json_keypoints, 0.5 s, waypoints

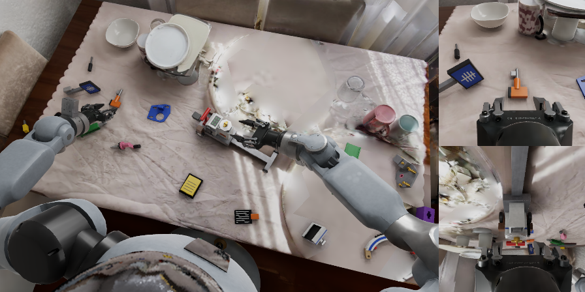R 470 114 129, 6 86 -50, -100 7 0, 57. L 365 604 37, 69 14 -71, 18 -98 -1, 55. Camera 100 -12 1011, 31 16 -94, 46 -89 0
{"right": {"points": [463.0, 10.6, 189.0, 508.5, 111.7, 129.2, 432.1, 117.1, 129.1]}, "left": {"points": [281.9, 587.5, 122.0, 371.8, 567.1, 36.5, 358.2, 640.6, 37.3]}}

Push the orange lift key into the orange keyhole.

{"right": {"points": [462.6, 10.7, 188.8, 508.3, 111.7, 129.0, 432.0, 117.1, 128.9]}, "left": {"points": [304.7, 592.4, 99.2, 394.6, 572.2, 13.5, 380.8, 646.7, 15.0]}}
